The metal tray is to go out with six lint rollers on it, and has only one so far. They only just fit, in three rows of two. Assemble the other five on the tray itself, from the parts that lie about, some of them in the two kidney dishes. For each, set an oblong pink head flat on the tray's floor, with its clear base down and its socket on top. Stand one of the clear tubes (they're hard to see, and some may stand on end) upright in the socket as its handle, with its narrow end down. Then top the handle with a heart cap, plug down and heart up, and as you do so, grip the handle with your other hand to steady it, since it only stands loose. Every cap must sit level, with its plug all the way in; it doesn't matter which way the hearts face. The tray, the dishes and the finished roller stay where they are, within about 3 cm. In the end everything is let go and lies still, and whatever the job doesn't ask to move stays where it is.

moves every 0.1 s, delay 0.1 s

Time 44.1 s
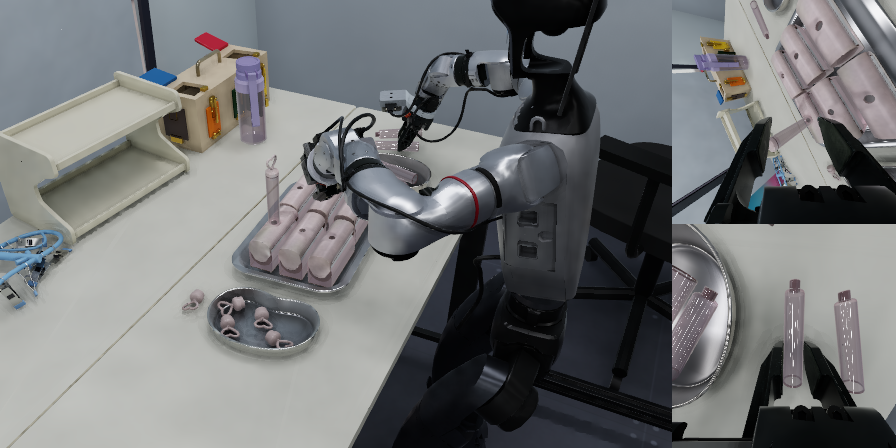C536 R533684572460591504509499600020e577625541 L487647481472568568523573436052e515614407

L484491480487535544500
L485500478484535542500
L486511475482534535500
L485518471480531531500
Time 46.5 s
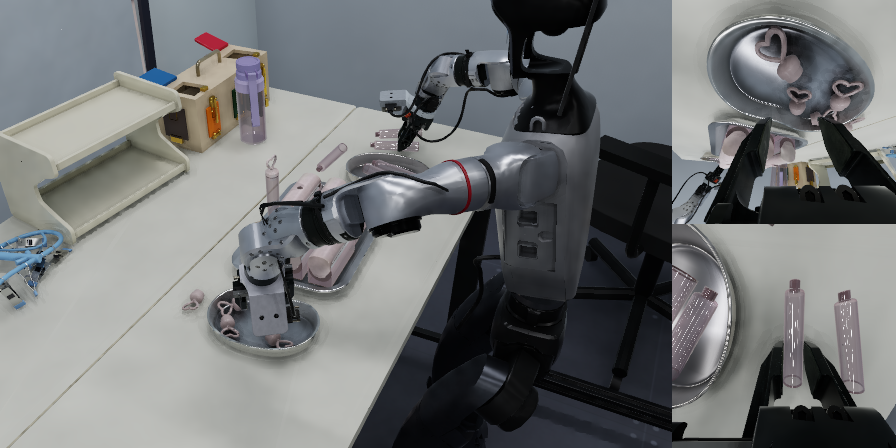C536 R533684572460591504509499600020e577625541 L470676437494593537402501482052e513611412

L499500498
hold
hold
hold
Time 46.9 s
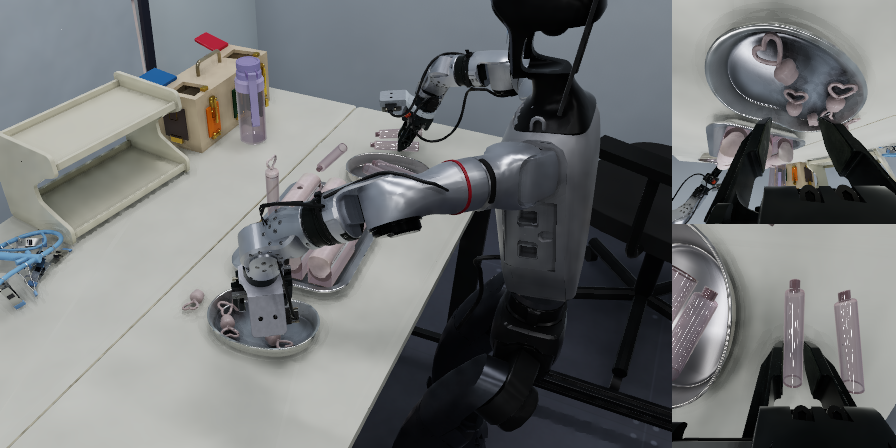C536 R533684572460591504509499600020e577625541 L470676436493593537402500482052e513611412

hold
L499506501500499500488
L498512502500499500488
L498513503500499500493
L497509505
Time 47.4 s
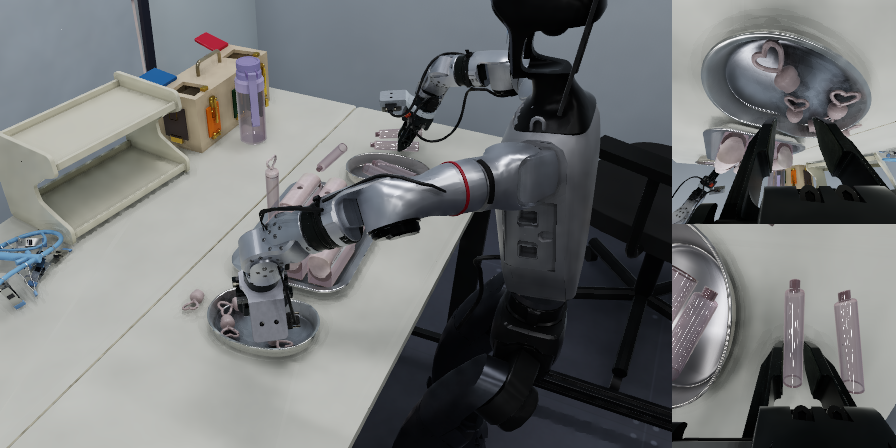C536 R533684572460591504509499600020e577625541 L470679436493593536402501480040e512613413

L497507506
L498507506e495502511
L498506505e495500511
L499506500
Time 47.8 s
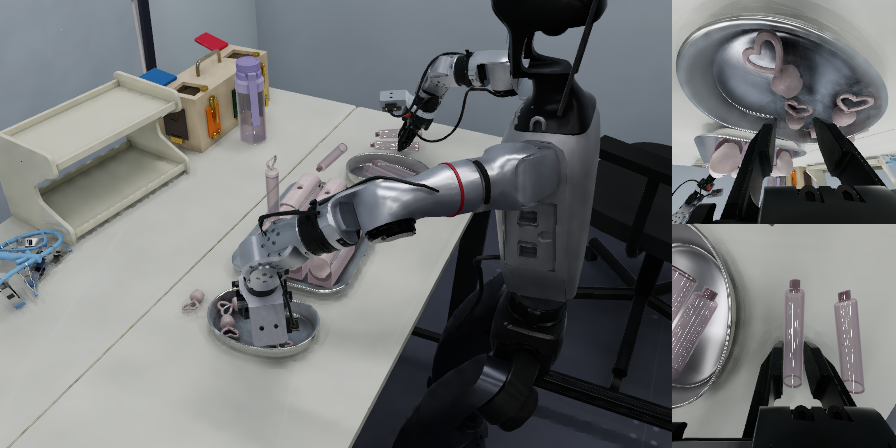C536 R533684572460591504509499600020e577625541 L470682438493593537402500481040e511615415

L498506499
L498505501
L500505501
L500502500
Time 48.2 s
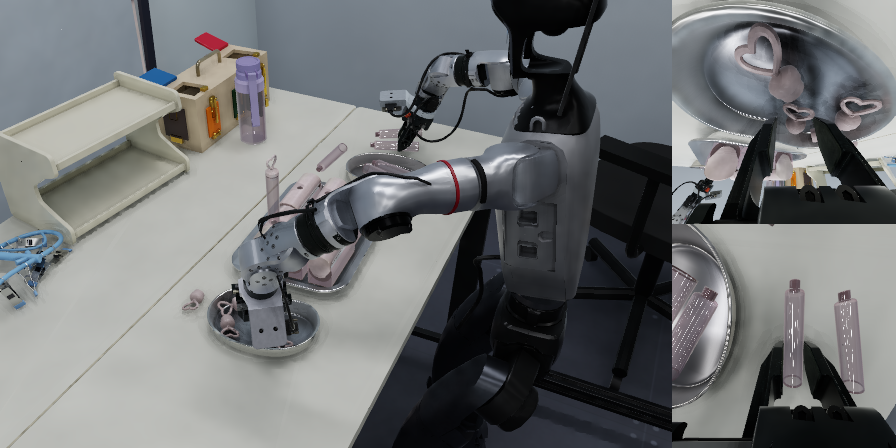C536 R533684572460591504509499600020e577625541 L469684438493593537402500480040e510615417

hold
hold
hold
R500497500 L501501500500501500470
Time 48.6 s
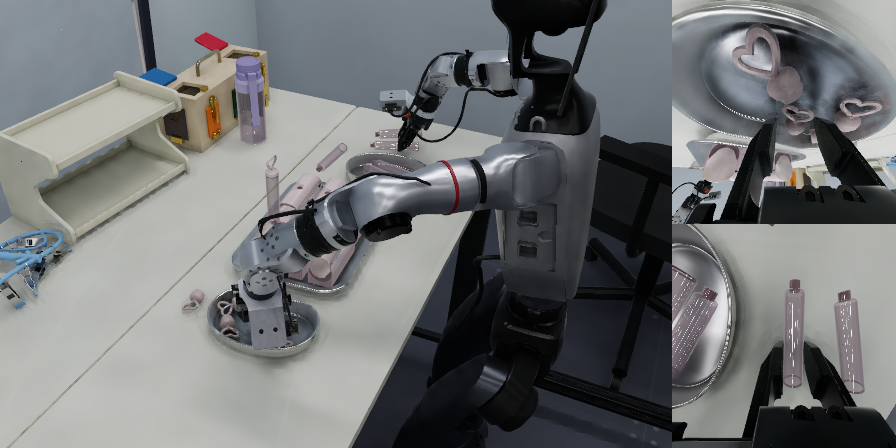C536 R533684572460591504509499600020e577625541 L469684438492593537402500480040e510615417

R501494500 L500501500500501500470
R501481502507498498490 L500500500500501500483
R500470504514496497490 L500500499499500500490
R492469506529490494490 L501501499499500499490
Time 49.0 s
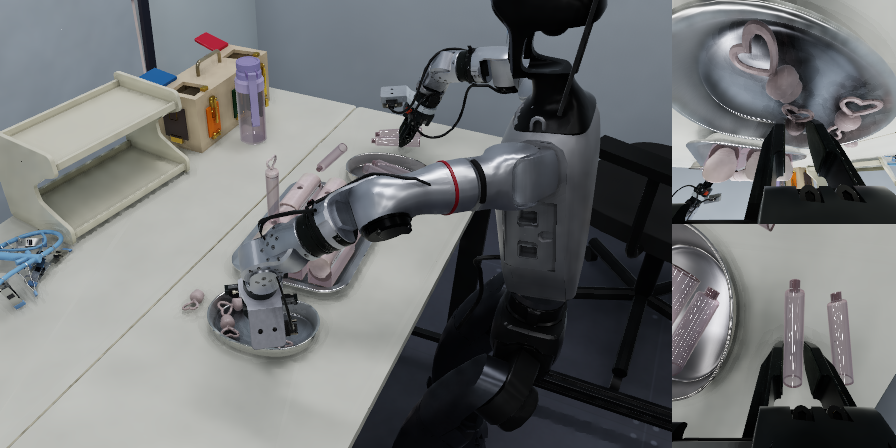C536 R534680574461592509508494599020e578623541 L469684439492592537402500481021e510616417

R483474507540485492490 L501501499499500499490
R476474507548480491490 L500498499
R474471509552479492490 L500495499
R468468504553476495490 L503482504505500498490
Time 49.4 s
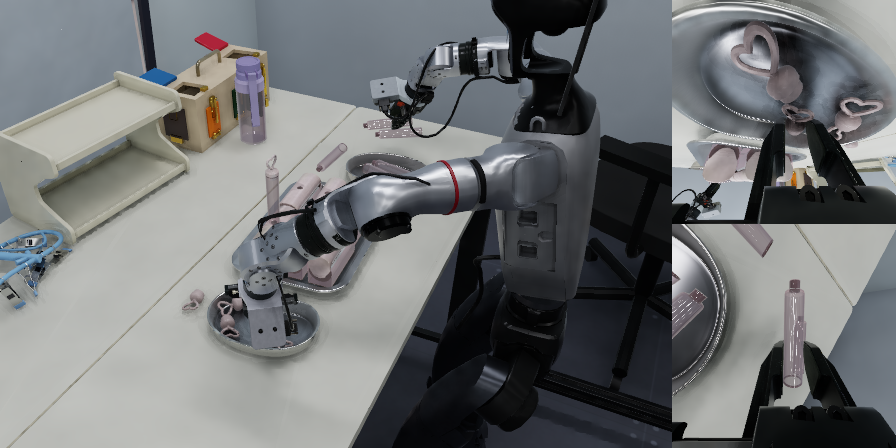C536 R528671577464582544488450585020e579619542 L469684438493593537402500480021e510615417

R464465500553474497490 L505470511511501497490
R460461493552472499490 L511466525522501492490
R457460485550470500490 L515466537531501488490
R457461477548467501490 L515464546538500486490
